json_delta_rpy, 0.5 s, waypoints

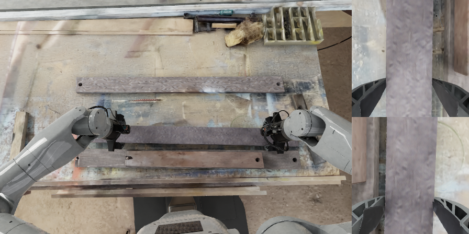R 275 -361 19, 1 17 -98, 99 -10 0, 70. L 338 209 20, 0 -18 -98, -99 10 -2, 70. Camera 169 -16 911, 24 1 -97, -9 -100 -3

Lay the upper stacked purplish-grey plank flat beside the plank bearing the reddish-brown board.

{"right": {"position": {"x": 0.0, "y": 1.5, "z": -4.8}, "rotation": {"roll": 0.1, "pitch": -0.2, "yaw": 0.3}, "grip": 0.63}, "left": {"position": {"x": -2.5, "y": 1.4, "z": -6.6}, "rotation": {"roll": 0.2, "pitch": 0.5, "yaw": 0.3}, "grip": 0.63}}
